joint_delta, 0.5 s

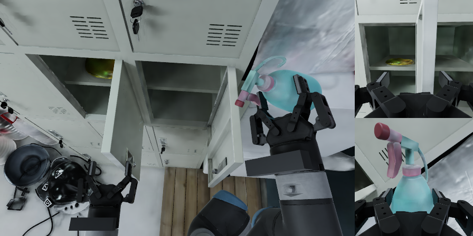R joints -311 -172 90 -92 48 -57, 582 -37 763, 99 12 7, 2 -59 81, 66. L joints -201 -115 137 -201 -65 0, 465 327 535, 100 7 -1, 7 -100 1, 85. Camera 349 140 1120, 41 3 -91, 7 -100 0

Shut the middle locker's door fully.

R607496393627377310461 L716604439458322502500
